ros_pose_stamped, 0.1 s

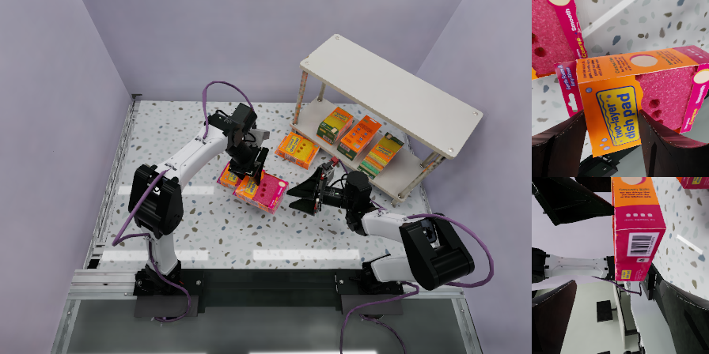R 221 -63 159, 31 94 -16, -3 -16 -99, 85. L 290 60 150, 0 -42 -91, -45 -81 37, 53. Camera -139 44 962, 47 -3 -88, -1 -100 3
right_pose: {position: {x: 0.2215, y: -0.0628, z: 0.1592}, orientation: {x: -0.752, y: 0.114, z: -0.109, w: 0.640}}
right_gripper: {position: 0.0855}
left_pose: {position: {x: 0.2895, y: 0.0605, z: 0.1498}, orientation: {x: 0.951, y: -0.226, z: 0.049, w: 0.207}}
left_gripper: {position: 0.0531}

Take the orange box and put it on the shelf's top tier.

right_gripper: {position: 0.0864}
left_pose: {position: {x: 0.2886, y: 0.0539, z: 0.1578}, orientation: {x: 0.943, y: -0.236, z: 0.061, w: 0.226}}
left_gripper: {position: 0.0491}
